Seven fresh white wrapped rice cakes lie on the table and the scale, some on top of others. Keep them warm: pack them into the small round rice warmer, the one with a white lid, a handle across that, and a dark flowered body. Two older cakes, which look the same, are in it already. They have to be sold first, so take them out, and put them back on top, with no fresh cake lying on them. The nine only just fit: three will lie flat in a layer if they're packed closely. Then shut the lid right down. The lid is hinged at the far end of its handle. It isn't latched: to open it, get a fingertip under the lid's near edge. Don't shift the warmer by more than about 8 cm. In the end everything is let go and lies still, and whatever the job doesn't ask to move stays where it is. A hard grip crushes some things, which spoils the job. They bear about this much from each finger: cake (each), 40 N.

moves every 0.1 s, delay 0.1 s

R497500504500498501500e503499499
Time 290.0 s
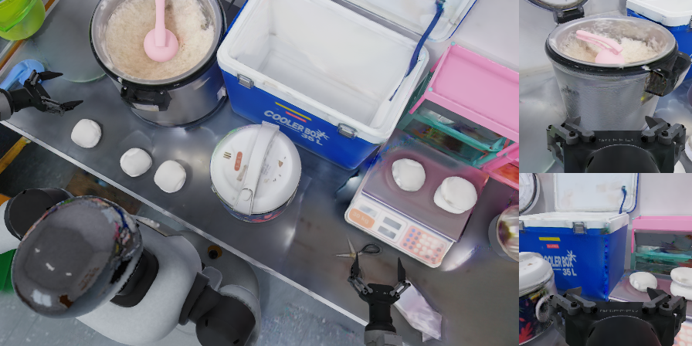C575 R576783275510527596599503489102e488793177 L378781387564558550562499421102e310748262

R488500513501493504500e510495495
R476502526502487508500e521489491
R463506534502481513500e531483487
R451509537500477517500e540477485
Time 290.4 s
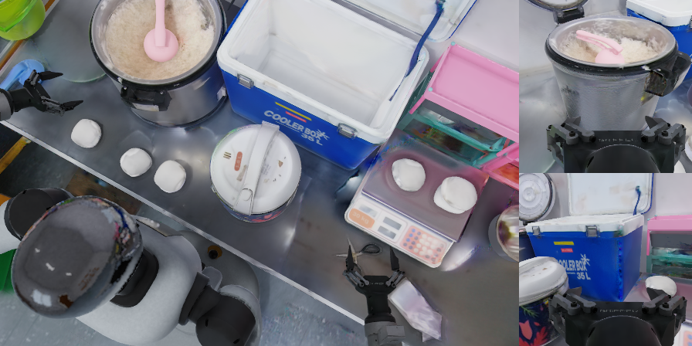C575 R569782283495524597599511502102e495790175 L378781387564558550562499421102e310748262

R443513534498474521500e548470486
R436517528495473526500e553465488
R435523518491474529500e556460492
R437526507488475531500e558455497
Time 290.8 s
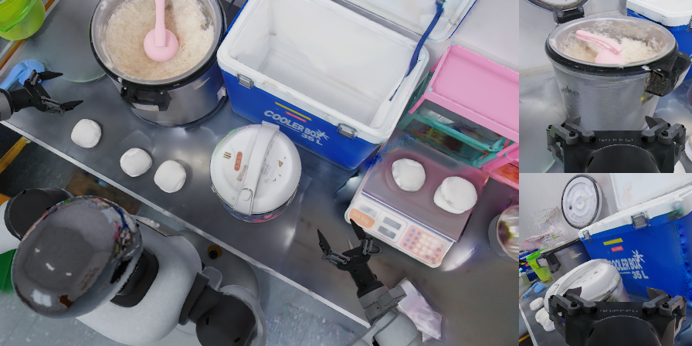C575 R545786296455517587584542535102e513778170 L378781387564558550562499421102e310748262

R443528497484478532500e558453504
R452531488479482531500e555451510
R462532482477486529500e551452515
R472532477476490526500e546454519
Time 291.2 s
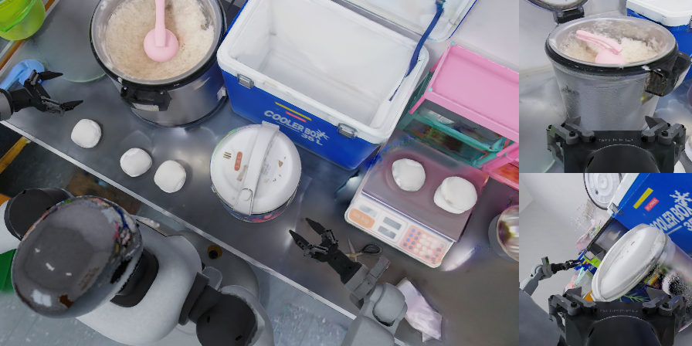C575 R522796294425505566539584539102e538758173 L378781387564558550562499421102e310748262

R481532475476493522500e540458522
R489529475477496518500e533464523
R495525478480498514500e526471521
R498520482485499509500e518479517
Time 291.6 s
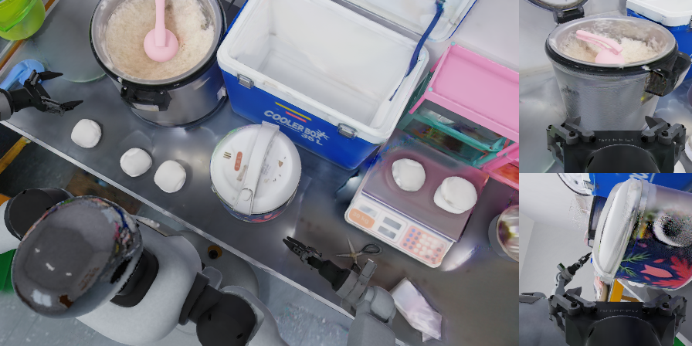C575 R516806287420502560514598515102e551744180 L378781387564558550562499421102e310748262

R500513488491499505500e511487511
R500505495496499502500e504495505
hold
hold
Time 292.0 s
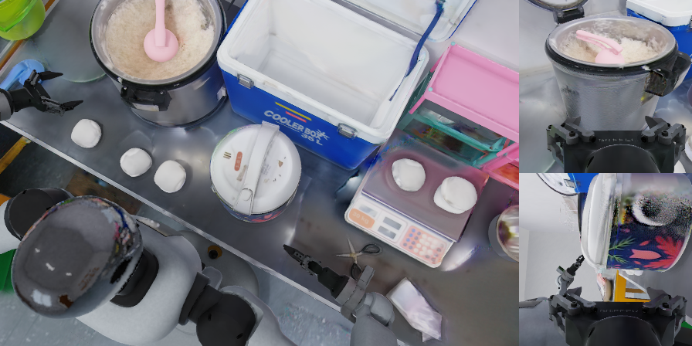C575 R516810283419503559507600505102e555739184 L378781387564558550562499421102e310748262

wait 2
R496497502e503495503
R484489506503499501500e510486512
R468477509505498504500e518476524
R458471511504499506500e523466534
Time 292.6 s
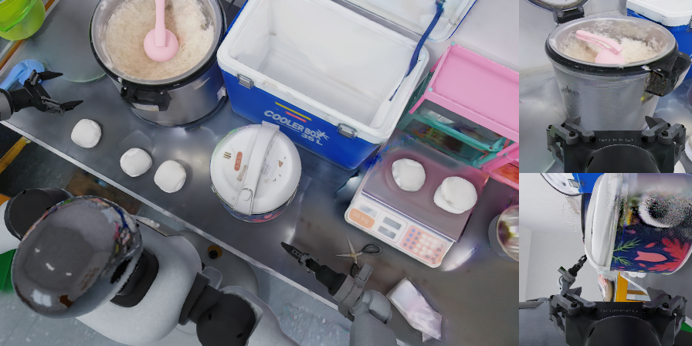C575 R513807285420501559506600508102e558735188 L378781387564558550562499421102e310748262

R456470511501502506500e524458542
R459475508497505505500e521455547
R468482506494508503500e515455546
R477489505491510500500e509460543
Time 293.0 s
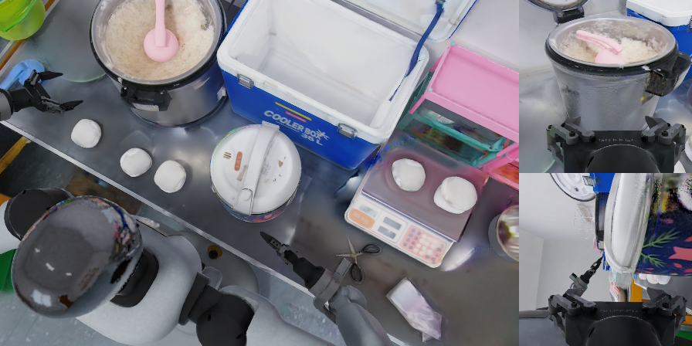C575 R499796291424495565501600509102e566720203 L378781387564558550562499421102e310748262

R485496502490509499500e505467535
R492498500494505499500e502480522
R496500499497502500500e501493509
R498501499
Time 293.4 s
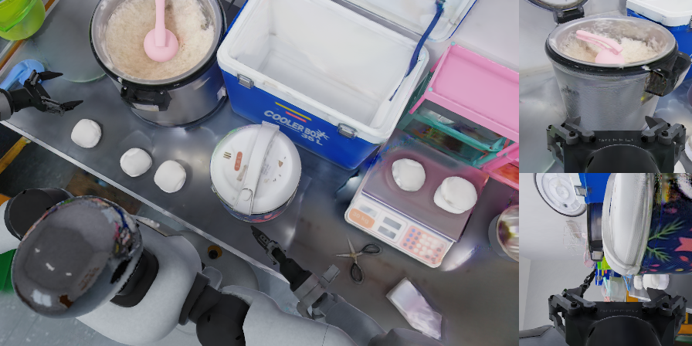C575 R494794293432503573503600499102e568708215 L378781387564558550562499421102e310748262

hold
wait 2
R498500501
R497500503
R496499505
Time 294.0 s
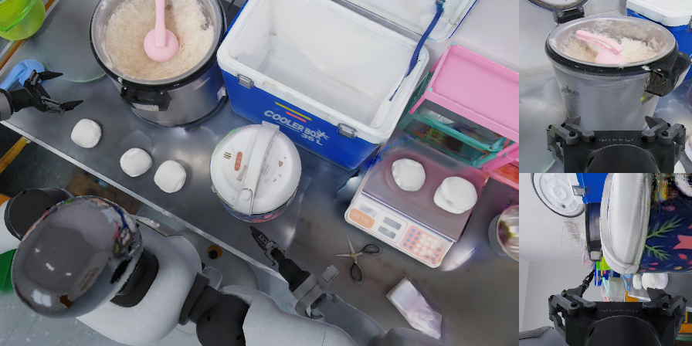C575 R494795293432504573503600498102e568708215 L378781387564558550562499421102e310748262

R496499505
R496499504
R496499504
R496499505
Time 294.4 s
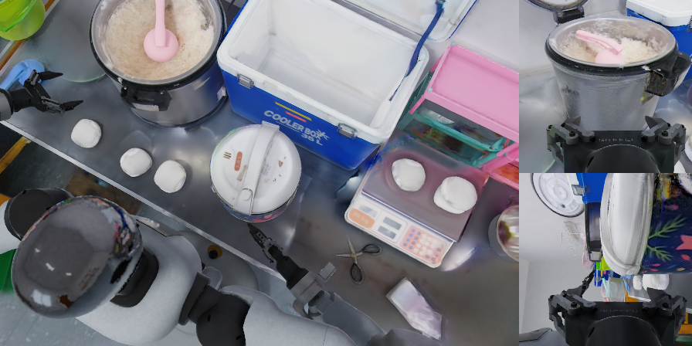C575 R492795294432504573503600498102e568709215 L378781387564558550562499421102e310748262

R496499505
R496499504
R496499504
R496499505
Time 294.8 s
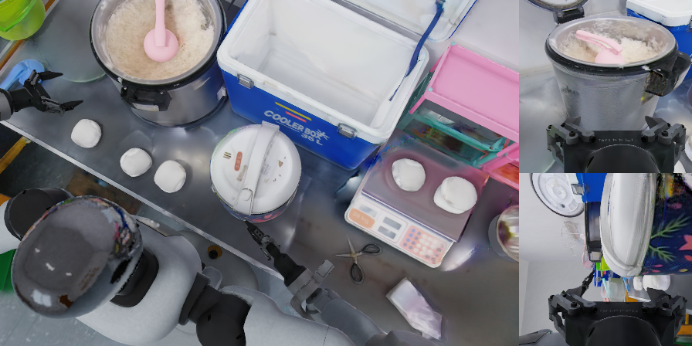C575 R491795296432504573503600498102e568710214 L378781387564558550562499421102e310748262

R496499505
R496499504
R496499504
R496499504
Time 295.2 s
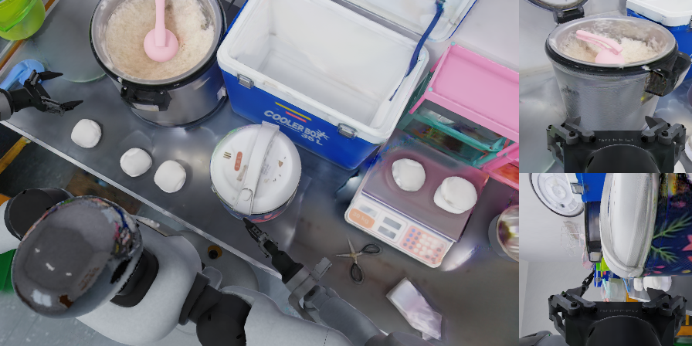C575 R490795298432504573503600498102e568712212 L378781387564558550562499421102e310748262

R496499505
R496499505
R496499504
R496499504
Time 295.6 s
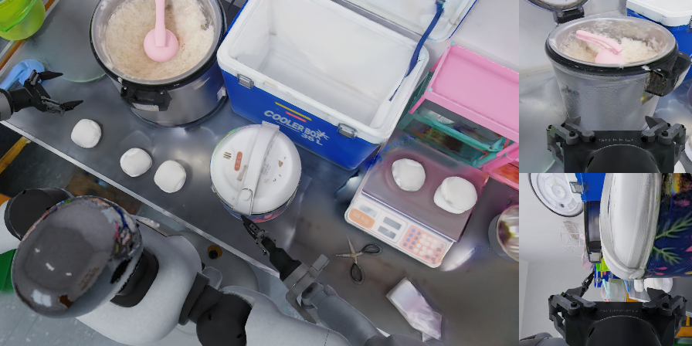C575 R488795300432504573503600498102e568714211 L378781387564558550562499421102e310748262

R497499504
R497499504
R498499505e498507492
R498499505
